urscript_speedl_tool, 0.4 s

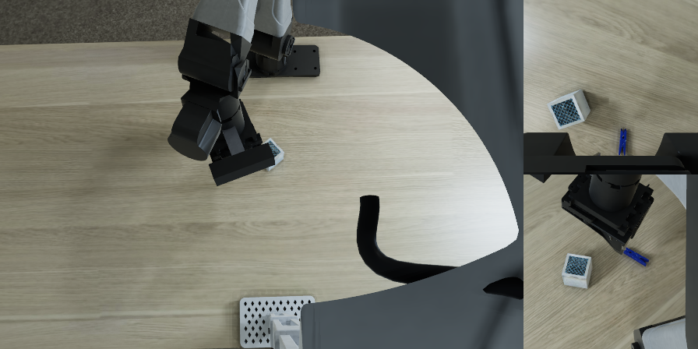R -66 701 288, 9 98 -16, -93 2 -35, 30. Camera 769, -1 96 29, 100 1 0

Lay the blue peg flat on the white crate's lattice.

speedl(in_tool([-0.012, 0.015, 0.013, 0.00, -0.17, 0.09]), a=5)
rq_move(149)
